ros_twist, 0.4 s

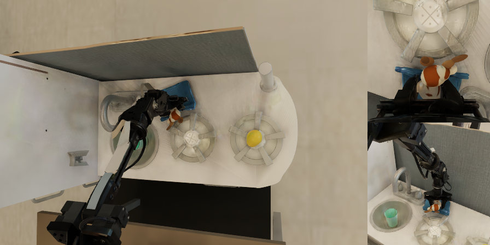R 403 7 51, 4 -2 -100, -41 91 -3, 31. Camera 353 -245 732, 2 31 -95, 2 -95 -31

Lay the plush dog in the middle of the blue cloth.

twist: {linear: {x: -0.011, y: 0.000, z: -0.024}, angular: {x: 0.00, y: 0.02, z: -0.02}}
gripper: {position: 0.004}
